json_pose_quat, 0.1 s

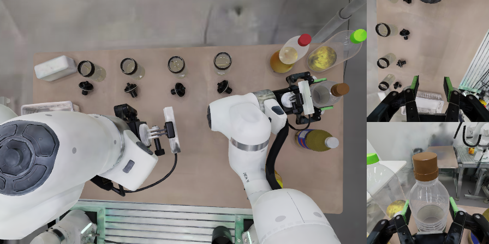R 537 -520 154, 20 -96 -22, -98 -20 0, 71. L 422 -34 326, 0 -1 -100, -98 -20 0, 50. Camera 449 -206 852, 1 14 -99, 0 -99 -14
{"right": {"position": [0.537, -0.520, 0.154], "rotation": [0.395, 0.606, -0.492, 0.485], "gripper": 0.071}, "left": {"position": [0.422, -0.034, 0.326], "rotation": [0.004, 0.775, -0.632, 0.006], "gripper": 0.050}}

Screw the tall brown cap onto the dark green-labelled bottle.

{"right": {"position": [0.539, -0.528, 0.151], "rotation": [0.395, 0.608, -0.490, 0.485], "gripper": 0.031}}
